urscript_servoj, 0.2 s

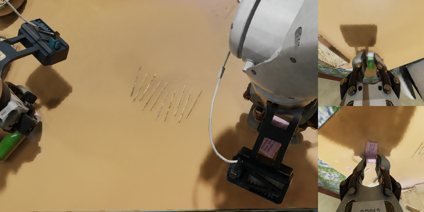R joints 14 -60 -65 -107 -86 -36 -2, 291 -199 14, -12 6 -99, 40 92 0, 27. L joints 39 -49 2 -104 24 25 -67, 295 164 14, 0 0 -100, -64 -76 0, 19. Camera 149 -203 714, 22 23 -95, 5 -97 -22
servoj([0.2502, -1.0516, -1.1311, -1.8740, -1.4950, -0.6202, -0.0273]) # right
rq_move(201) # right
servoj([0.6777, -0.8554, 0.0391, -1.8237, 0.4229, 0.4316, -1.1729]) # left
rq_move(216) # left

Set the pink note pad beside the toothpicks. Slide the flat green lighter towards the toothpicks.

servoj([0.2531, -1.0492, -1.1320, -1.8800, -1.4937, -0.6211, -0.0238]) # right
rq_move(231) # right
rq_move(245) # left
